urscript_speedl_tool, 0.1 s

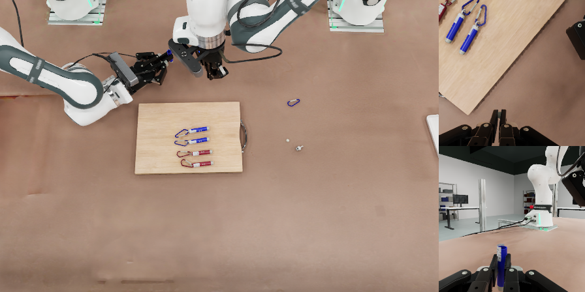R -161 942 618, 78 0 62, 62 1 -78, 13. L -20 899 525, 0 100 -4, -62 3 78, 7. Camera 1030, 0 95 32, 100 0 0

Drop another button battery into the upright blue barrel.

speedl(in_tool([0.000, 0.000, 0.000, 0.00, 0.00, 0.00]), a=5) # right
rq_move(255) # right
speedl(in_tool([0.025, 0.107, -0.028, -0.01, -0.04, -0.01]), a=5) # left
rq_move(255) # left
